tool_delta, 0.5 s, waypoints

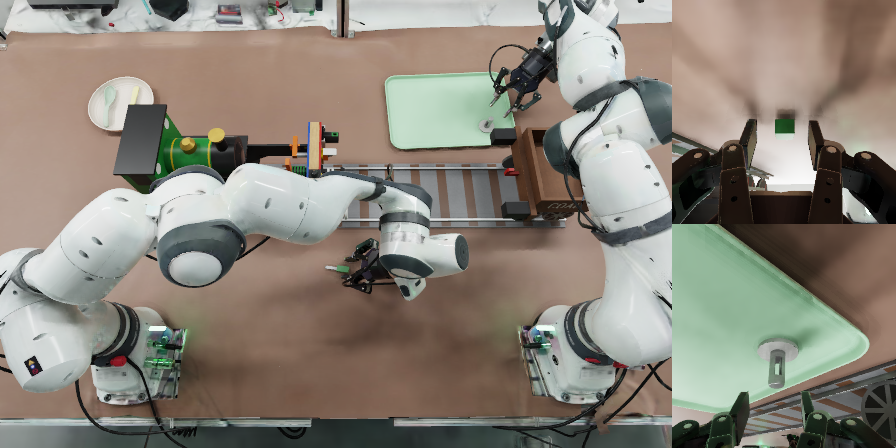R 462 962 715, -54 70 -48, 69 4 -72, 44. L 19 1021 258, -63 77 11, -17 0 -99, 44. Camera 1039, -1 94 35, 100 1 0

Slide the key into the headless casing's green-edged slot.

R500500500500500500499 L494503503500501498500
